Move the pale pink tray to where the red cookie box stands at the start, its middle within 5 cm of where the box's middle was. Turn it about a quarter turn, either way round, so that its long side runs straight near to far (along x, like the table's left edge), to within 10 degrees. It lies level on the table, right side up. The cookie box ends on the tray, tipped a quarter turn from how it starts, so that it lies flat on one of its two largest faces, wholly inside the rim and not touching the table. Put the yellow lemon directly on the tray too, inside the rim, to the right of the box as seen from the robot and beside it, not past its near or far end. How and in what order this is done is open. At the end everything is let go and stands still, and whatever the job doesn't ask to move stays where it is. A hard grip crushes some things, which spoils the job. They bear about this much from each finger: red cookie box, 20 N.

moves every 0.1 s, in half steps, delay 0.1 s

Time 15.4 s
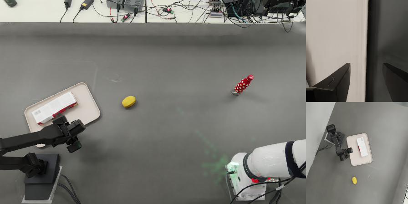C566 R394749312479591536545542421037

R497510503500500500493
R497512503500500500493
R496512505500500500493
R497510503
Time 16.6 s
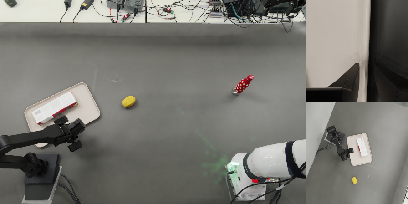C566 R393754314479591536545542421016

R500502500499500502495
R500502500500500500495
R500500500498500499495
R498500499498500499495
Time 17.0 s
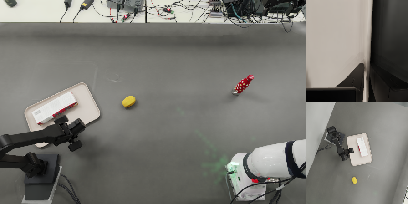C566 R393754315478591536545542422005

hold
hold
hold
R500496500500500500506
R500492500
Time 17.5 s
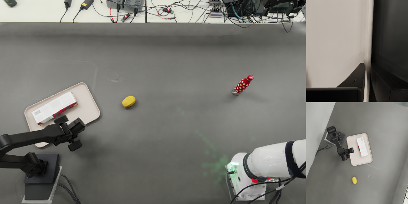C566 R393754314478591536545542421005

R500490500
R501488503
R501492503
R501496503
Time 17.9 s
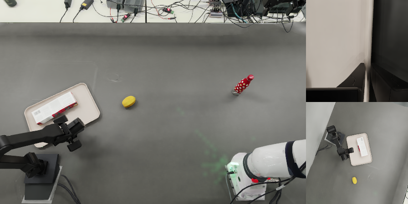C566 R393752314478591535545541421005

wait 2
R501498503
R502498501
R492498504500496500490
R482498509500492500496
R475500511500494500496
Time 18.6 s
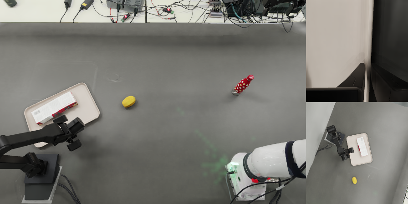C566 R392752315478591535546541421005

R472502509
R472502509
R474500508500498500496
R472500507500496500496
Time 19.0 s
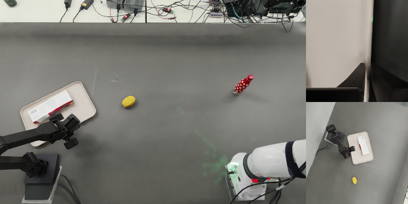C566 R387752317478591534548541422005

R472500507
R472500507500496500496
R471500505500494500496
R471500505500492500496
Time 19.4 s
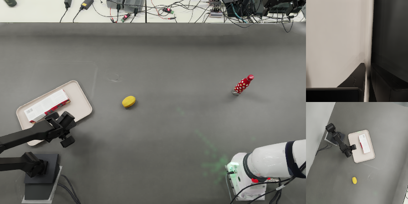C566 R381752319477591534551541424005

R472502503499492502496
R472502503499490502496
R472500503502490501496
R470500502500488500496
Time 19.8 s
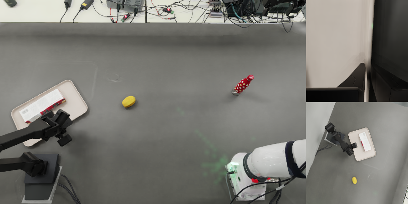C566 R376752319475591532554541427005

R470502501500486500496
R471500499500484500496
R472500497500482500496
R470500496500480500496
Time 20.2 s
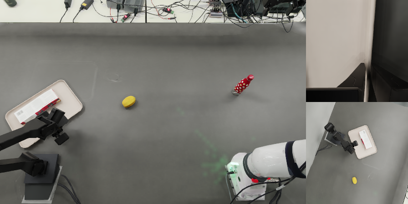C566 R370752320472591529562541433005

R470502496500478500496
R470502496500476500496
R470500494500474500496
R470500494500472500496
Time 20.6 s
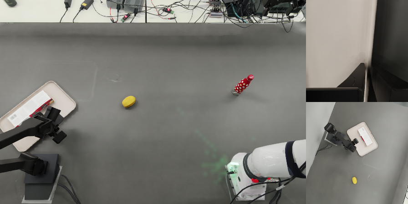C566 R365752319468591525571541443005

R470500494499470502496
R472500495499468502496
R473500493500468500496
R483500494500480500496
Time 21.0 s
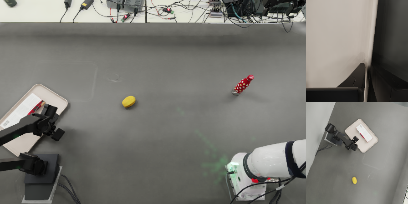C566 R359752318463591518581541458005

R485502495500482500496
R482502496500478500496
R482500496500478500496
R483500494500480500496
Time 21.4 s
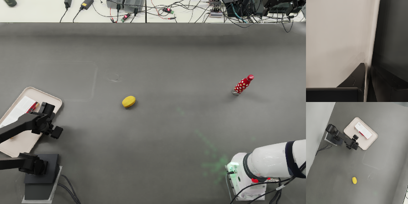C566 R356752317461591512587541472005

R484500497500480500496
R484500497500482500496
R486500497500486500496
R489502496499486502496
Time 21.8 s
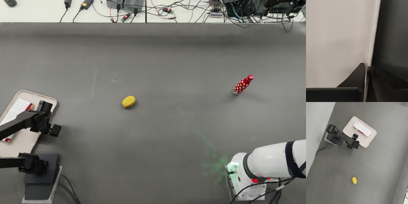C566 R353752317460591507589541482005

R491502497499486502496
R490500499500488500496
R488500498500490500496
R490500499500488500496
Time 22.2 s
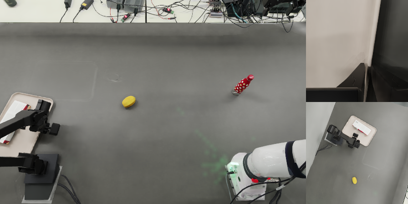C566 R351752316459591504590542489005

R492500497500490500496
R491500497500490500496
R491500497500490500496
R491500497500490500496
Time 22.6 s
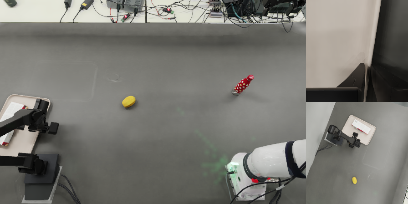C566 R349752316459591501591541495005

R491502497500490500496
R490502499500488500496
R490500499500488500496
R494500498500494500496
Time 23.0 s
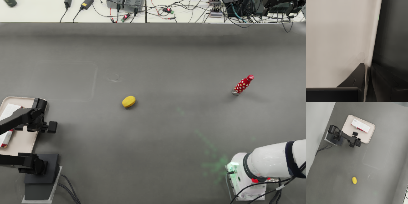C566 R347752316459591498591541503005

hold
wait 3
R498500499
R494500498
R496500501500500500514
